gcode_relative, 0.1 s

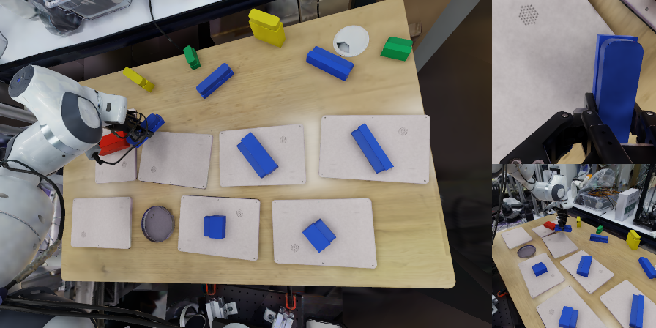R 615 330 66, -3 0 -100, 72 69 -2, 32. Camera 459 -199 700, 9 28 -95, 7 -96 -28

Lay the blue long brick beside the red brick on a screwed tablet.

G91 G1 X-23.9 Y15.2 Z1.4 A-0.1 B0.0 C1.2 S0.0
